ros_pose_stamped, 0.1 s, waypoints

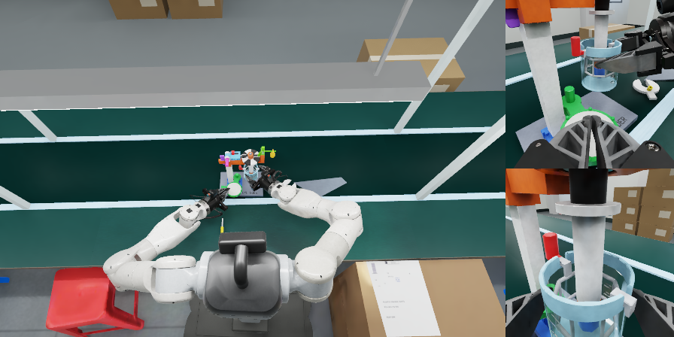R 555 -29 143, 72 65 -25, 67 -74 0, 72. L 459 91 141, 68 -63 -37, -68 -73 0, 0. Camera -152 -30 1395, 50 0 -86, -2 -100 -1
right_pose: {position: {x: 0.5553, y: -0.0291, z: 0.1431}, orientation: {x: -0.738, y: -0.283, z: -0.571, w: 0.222}}
right_gripper: {position: 0.0717}
left_pose: {position: {x: 0.4591, y: 0.0908, z: 0.1409}, orientation: {x: 0.771, y: -0.303, z: 0.521, w: 0.206}}
left_gripper: {position: 0.0000}

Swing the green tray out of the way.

right_pose: {position: {x: 0.5552, y: -0.0286, z: 0.1430}, orientation: {x: -0.739, y: -0.283, z: -0.571, w: 0.221}}
right_gripper: {position: 0.0307}
left_pose: {position: {x: 0.4857, y: 0.1552, z: 0.1059}, orientation: {x: 0.760, y: -0.385, z: 0.468, w: 0.233}}
